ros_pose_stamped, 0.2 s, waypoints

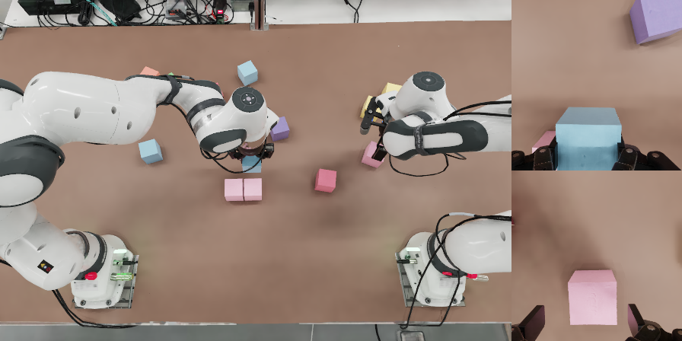R 346 -393 96, -3 -2 -100, 91 -41 -1, 86. L 291 39 124, 1 0 -100, 1 -100 0, 55. Camera -93 18 1039, 35 1 -94, -1 -100 -1
right_pose: {position: {x: 0.3458, y: -0.3933, z: 0.0958}, orientation: {x: 0.840, y: 0.543, z: -0.018, w: 0.003}}
right_gripper: {position: 0.0860}
left_pose: {position: {x: 0.2913, y: 0.0387, z: 0.1235}, orientation: {x: -1.000, y: -0.005, z: -0.003, w: 0.001}}
left_gripper: {position: 0.0545}

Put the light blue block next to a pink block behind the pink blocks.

right_pose: {position: {x: 0.3474, y: -0.4027, z: 0.0946}, orientation: {x: 0.840, y: 0.543, z: -0.003, w: 0.002}}
right_gripper: {position: 0.0856}
left_pose: {position: {x: 0.2923, y: 0.0364, z: 0.1215}, orientation: {x: -1.000, y: -0.005, z: -0.001, w: 0.002}}
left_gripper: {position: 0.0139}
